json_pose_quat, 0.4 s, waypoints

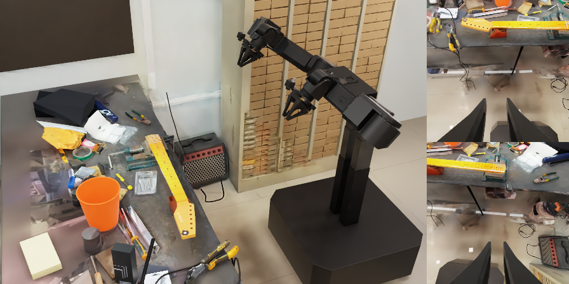R 509 -219 341, 69 7 -72, 10 -99 0, 14. L 506 228 338, 71 1 -71, 2 -100 0, 24. Base. Camera 1248 1585 1267, -27 -78 -56, -95 32 0
{"right": {"position": [0.509, -0.219, 0.341], "rotation": [0.020, -0.926, -0.049, -0.375], "gripper": 0.014}, "left": {"position": [0.506, 0.228, 0.338], "rotation": [0.004, -0.924, -0.007, -0.381], "gripper": 0.024}, "base": [0.000, 0.000, 0.000]}

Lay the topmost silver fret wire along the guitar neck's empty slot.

{"right": {"position": [0.508, -0.219, 0.342], "rotation": [0.019, -0.925, -0.049, -0.375], "gripper": 0.015}, "left": {"rotation": [0.004, -0.924, -0.007, -0.382]}, "base": [0.020, -0.001, 0.000]}
